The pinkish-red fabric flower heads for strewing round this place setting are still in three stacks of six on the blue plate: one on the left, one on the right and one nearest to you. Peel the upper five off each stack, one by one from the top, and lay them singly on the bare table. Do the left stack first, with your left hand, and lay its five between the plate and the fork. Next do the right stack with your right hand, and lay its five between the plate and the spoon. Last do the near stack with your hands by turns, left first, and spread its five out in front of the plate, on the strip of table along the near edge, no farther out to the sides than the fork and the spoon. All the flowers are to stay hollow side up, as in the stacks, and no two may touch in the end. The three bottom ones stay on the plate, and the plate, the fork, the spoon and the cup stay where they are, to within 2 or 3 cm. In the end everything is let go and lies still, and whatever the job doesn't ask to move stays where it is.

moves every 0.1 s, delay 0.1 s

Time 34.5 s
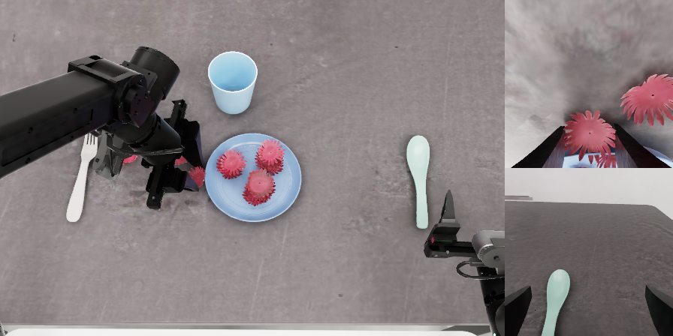C565 R581653314509524597600496492088 L483680329541591491517502598037

L497482500
L495478500
L496485500
L497494499
L498499499
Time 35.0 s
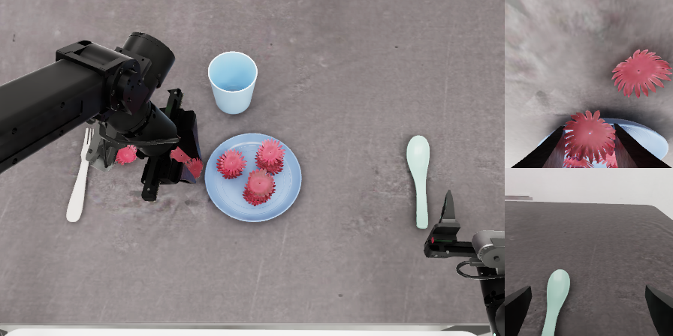C565 R581653314509524597600496492088 L483673330541591491517502599037

hold
hold
hold
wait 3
L494494497501500502500
L487490494501501503500
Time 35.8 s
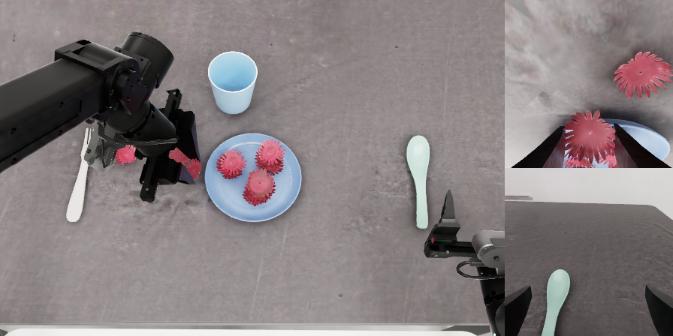C565 R581653314509524597600496492088 L482673330541591491517502598037

L475492488501503507500
L466499483501504510500
L468501484501504510500
L468502485502504511500
L466504483503505513500
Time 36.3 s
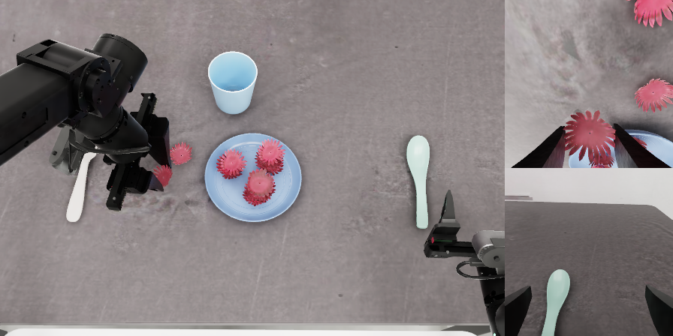C565 R581653314509524597600496492088 L471669324531595493521500598037

L469505485502505512500
L473509487502505512500
L476512489503505512500
L479512491503504511500
L488507496502503507500
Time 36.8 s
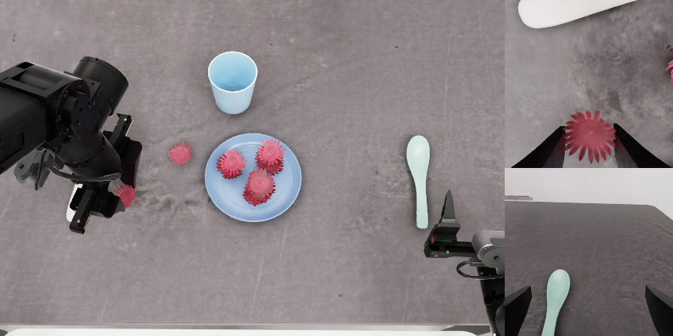C565 R581653314509524597600496492088 L457672318512599495528502596037

L493509498502502505500
L495512498502502505500
L496513498502502505500
L497511499502502505500
L497508500501501504500
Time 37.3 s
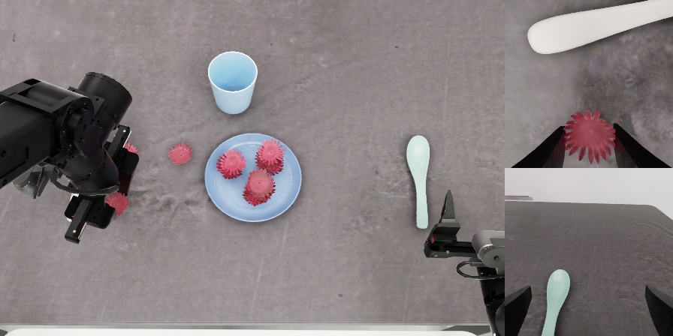C565 R581653314509524597600496492088 L455676317504600498532501595037

L497508500
L498510500
L499510499
L499508499500500501514
L499506500500500501513
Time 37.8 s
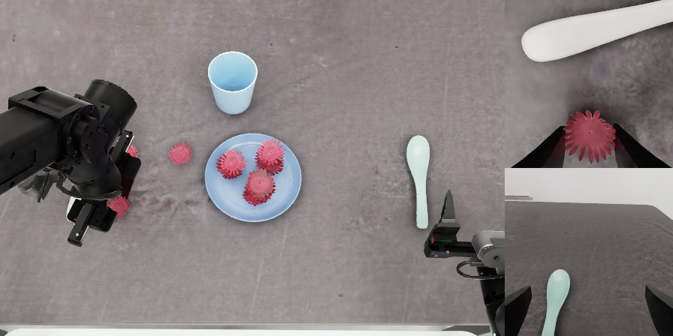C565 R581653314509524597600496492088 L454680317502600498532501595041

L499505500500500501508
L498503499
L498503498
L498503499
L499502499
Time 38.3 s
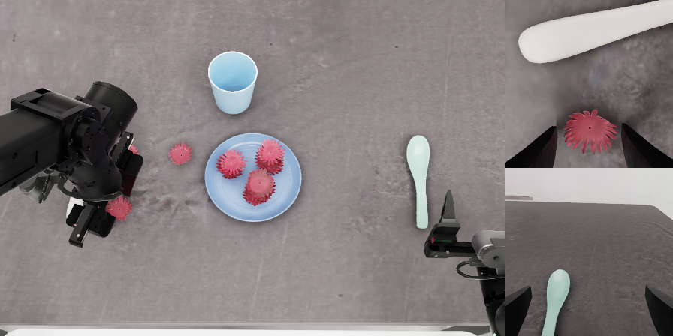C565 R581653314509524597600496492088 L454680317502600498532501595049

hold
hold
hold
L500490500
L500478500
L514467506
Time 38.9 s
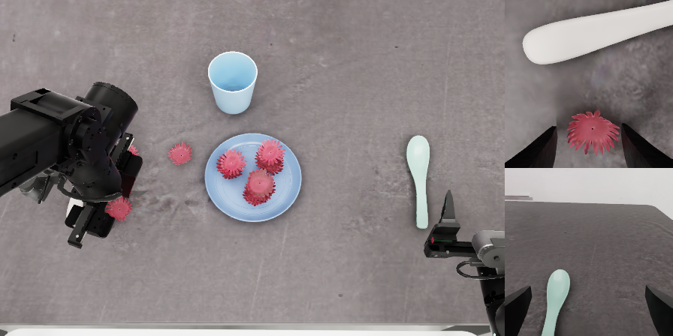C565 R581653314509524597600496492088 L454678317502600498533501595049

L527463510
L534477511499499500506
L533491509498498501506
L533497511
L534496512
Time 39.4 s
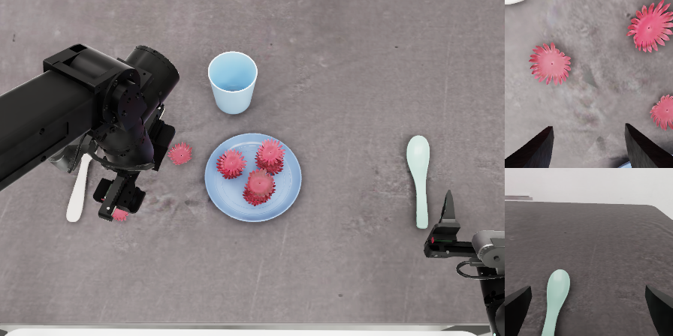C565 R581653314509524597600496492088 L470668323501600499534501594054

L534496513
L534497512
L532498512
L528498510
L523499508
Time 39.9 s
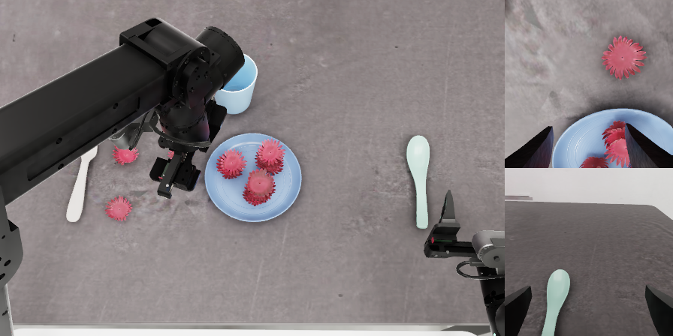C565 R581653314509524597600496492088 L486667330501600499533501594054

L514499504
L511500503
L511501504
L512502504
L509502502
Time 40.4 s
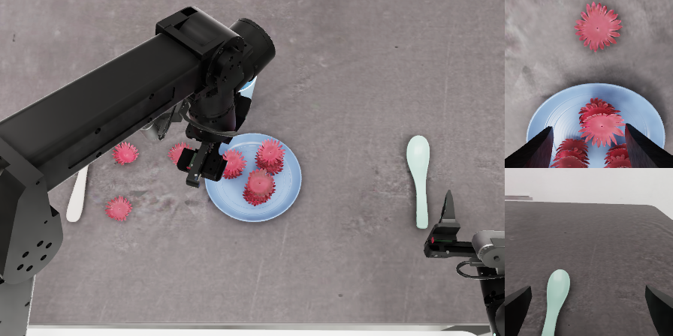C565 R581653314509524597600496492088 L493667333501600499533501594054

L507501502
L504500501
L504502500
L504504501
L505506501
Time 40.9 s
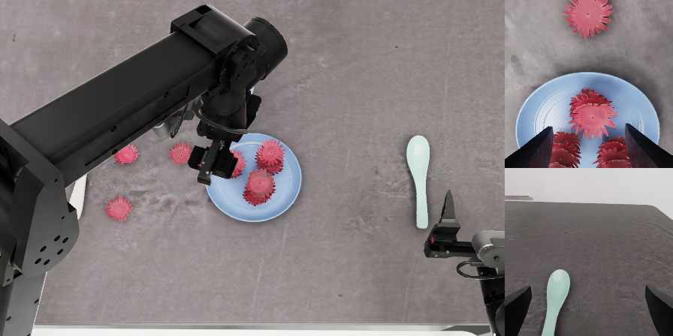C565 R581653314509524597600496492088 L496668334501600498533501595054

L504504501
L503502501
L502500501
hold
hold
L500506501500500500506
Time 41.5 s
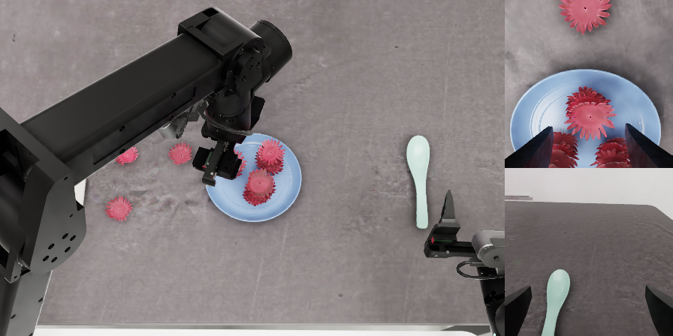C565 R581653314509524597600496492088 L497669334501600498533502595054

L500511500500500500506
L500515500
L500515500
L500510500499500500471
L500504500499500500471
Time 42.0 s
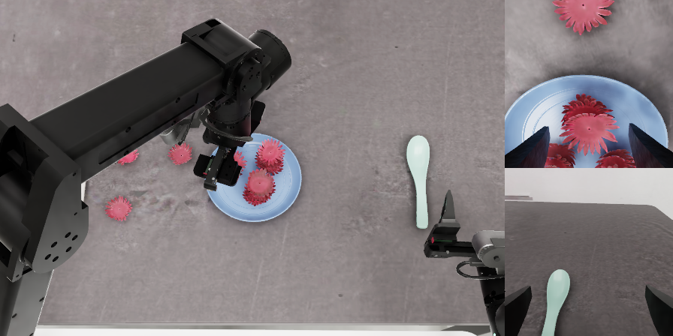C565 R581653314509524597600496492088 L497674334501600498532502595048

L499501500500500500484
L499501500500500499490
L499501500500500500491
L500500500499500500491
L499494500
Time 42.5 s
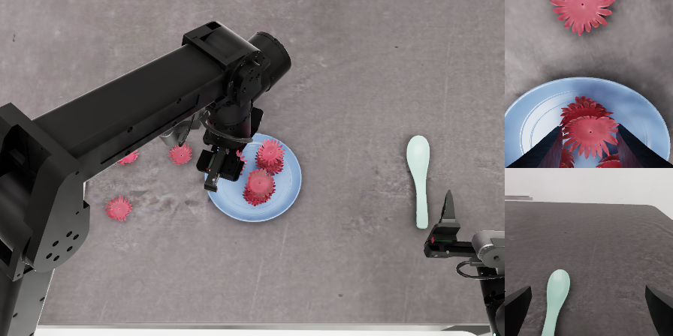C565 R581653314509524597600496492088 L497675334501600498532502595041

L499489499
L500482499
L500477498
L500484498
L500493497
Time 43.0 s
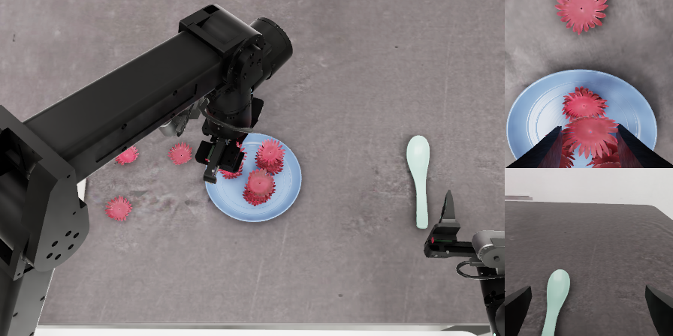C565 R581653314509524597600496492088 L497669334500600498532502595041

L500497498
L501498499
L501498499
L501498499
L501498499
L501498499
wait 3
L491501493
L483503486
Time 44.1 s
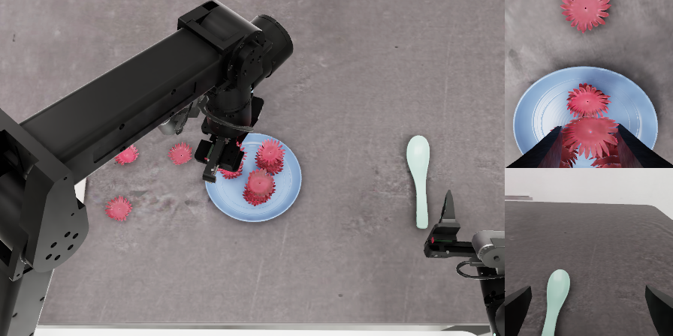C565 R581653314509524597600496492088 L496667333500600497532503595041

L476505482
L473506480
L473506480
L475510481
L478513484
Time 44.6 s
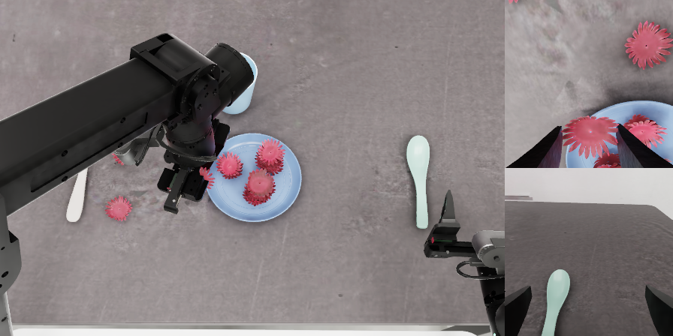C565 R581653314509524597600496492088 L483670322500600497532503595041

L482513487
L490508493
L494510497
L496513497
L495514497
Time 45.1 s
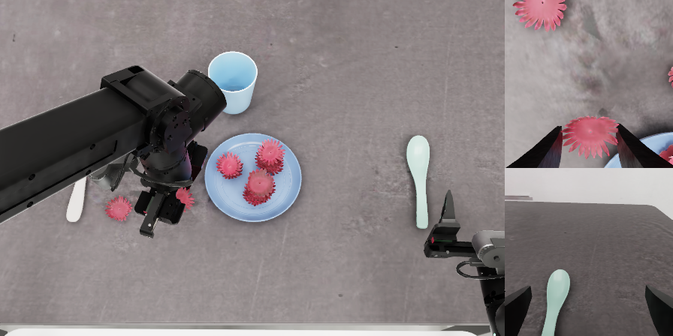C565 R581653314509524597600496492088 L477674317501600497532503595041

L496511498
L497508499
L499508500
L499509501
L499510501
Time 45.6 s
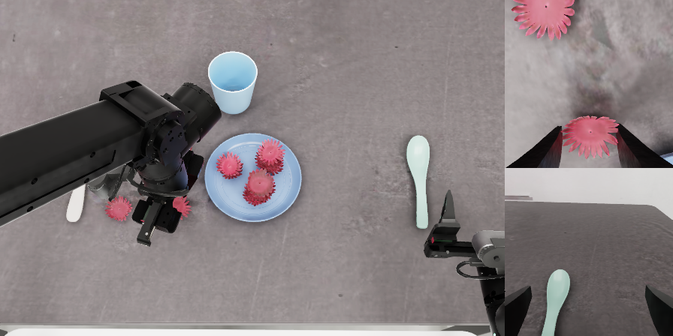C565 R581653314509524597600496492088 L476678316501600498532502595041

L499509500
L499507500500500500515
L499506500500500500515
L499505500500500500510
L499504499
